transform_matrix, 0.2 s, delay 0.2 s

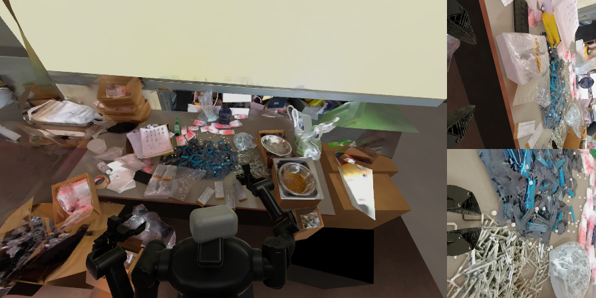R 653 -177 30, 69 23 -68, 31 -95 0, 18. L 275 438 164, 76 -32 -57, -40 -92 0, 92. Camera -102 -27 1261, 64 -2 -77, 0 -100 2
right matrix: 0.647 0.313 0.695 0.653 0.216 -0.950 0.227 -0.177 0.731 0.003 -0.683 0.030; gripper: 0.018
left matrix: 0.522 -0.395 0.756 0.275 -0.225 -0.919 -0.325 0.438 0.823 -0.001 -0.568 0.164; gripper: 0.092

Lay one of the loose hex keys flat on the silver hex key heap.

right matrix: 0.646 0.319 0.693 0.652 0.222 -0.948 0.229 -0.176 0.730 0.006 -0.683 0.017; gripper: 0.017
